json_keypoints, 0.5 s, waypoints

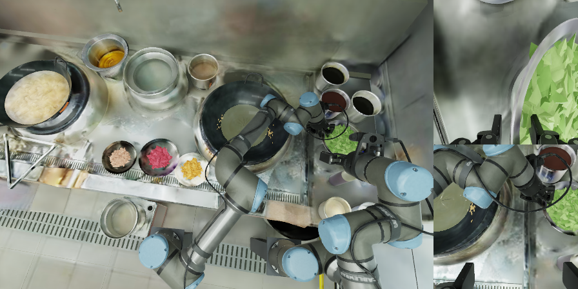R 370 -344 483, 48 0 -88, -1 -100 0, 88. L 612 -488 117, -15 -58 -80, -19 -77 60, 32. Camera 109 45 1207, 34 3 -94, 8 -100 0
{"right": {"points": [311.9, -343.4, 587.8, 370.6, -290.1, 483.0, 369.2, -397.6, 482.7]}, "left": {"points": [630.9, -418.2, 212.2, 607.5, -508.2, 132.1, 617.5, -468.3, 101.0]}}

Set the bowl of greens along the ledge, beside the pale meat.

{"right": {"points": [311.9, -343.4, 587.9, 370.6, -290.1, 483.0, 369.2, -397.7, 482.7]}, "left": {"points": [630.7, -418.2, 212.3, 610.6, -496.0, 122.6, 614.4, -480.5, 110.5]}}
